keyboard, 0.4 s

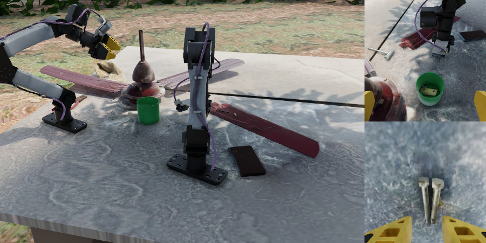R 68 691 1253, 0 100 -1, 32 0 95, 24. L -262 422 1350, 91 42 -4, -4 -1 -100, 93. Camera 711, 0 48 88, 100 1 0

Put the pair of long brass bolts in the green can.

-
